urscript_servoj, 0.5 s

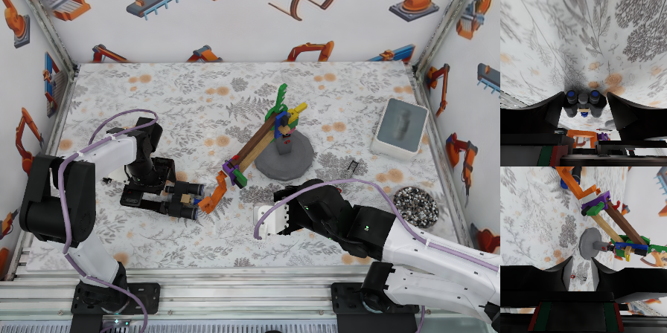R joints 60 51 35 -21 10 -52, 197 -96 156, 56 57 -59, 71 3 70, 39. L joints -12 97 57 -50 -2 -92, 267 216 22, 0 1 -100, 99 -15 -1, 91. Camera -177 -3 948, 50 -1 -87, 0 -100 1
servoj([1.0423, 0.8845, 0.6085, -0.3700, 0.1806, -0.9031]) # right
rq_move(147) # right
servoj([-0.2015, 1.6987, 0.9865, -0.8659, -0.0401, -1.5994]) # left
rq_move(4) # left

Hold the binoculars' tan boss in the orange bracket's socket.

servoj([-0.2151, 1.6969, 0.9615, -0.8550, -0.0507, -1.6003]) # left
rq_move(2) # left
